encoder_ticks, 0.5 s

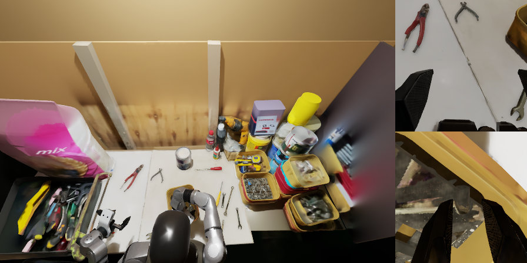R joints -99 -9 100 28 -37 -67 29, 182 22 44, -21 -3 -98, -80 58 15, 26. L joints 23 39 73 -46 -19 72 -79, 160 291 187, 76 -27 -59, -31 -95 4, 82. Camera -50 -61 1051, 66 0 -75, 3 -100 2
917,1948,3188,2366,1625,1284,2381,26,2306,2489,2882,1525,1836,2862,1146,82

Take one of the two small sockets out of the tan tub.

929,1955,3195,2381,1599,1283,2363,3,2306,2489,2882,1525,1836,2862,1146,82
